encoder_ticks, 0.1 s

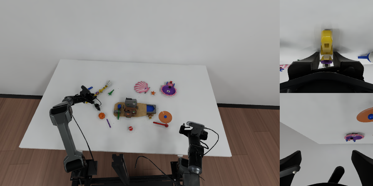R joints -16 34 -15 0 22 1, 206 -361 176, 78 -26 -58, 28 96 -5, 98. L joints 16 136 -84 -81 43 124, 528 325 14, 60 -50 -63, 65 76 1, 26. Camera -156 -22 1053, 57 -2 -82, 1 -100 3
1870,2431,1880,2043,2299,2063,98,2227,3601,1095,1123,2536,3464,26

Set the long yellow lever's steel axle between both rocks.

1870,2431,1880,2043,2299,2063,100,2226,3604,1092,1122,2536,3463,25
